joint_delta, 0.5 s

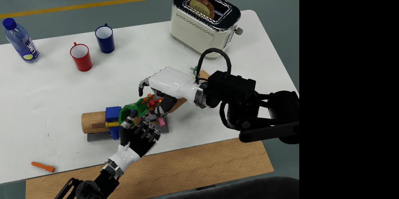R joints 71 -37 26 110 -68 14 -35, 392 -15 275, -20 77 -61, 90 39 18, 48, tips -59 119 177, -63 186 194, -64 126 142, -82 132 131, -102 138 120. L joints -9 9 -49 -107 -29 15 1, 392 4 239, 73 -19 66, 39 -68 -63, 39, tips 19 119 184, 21 194 193, 28 136 142, 50 141 136, 71 145 129. Camera 98 30 867, 46 -8 -89, -17 -99 0

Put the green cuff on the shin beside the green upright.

R515510472500506473496460t500502499i499494500 L500500500500499500500461t500500500m500500500r500500500
